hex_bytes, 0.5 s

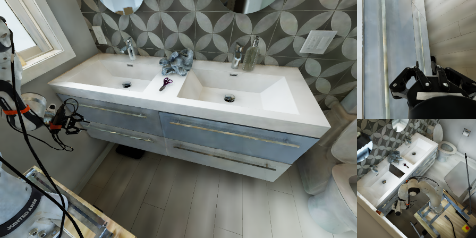R -615 647 606, 58 73 36, -31 61 -73, 47. Camera 451, -4 71 70, 100 5 0

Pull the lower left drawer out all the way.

5008D18548466FD7BF8C3
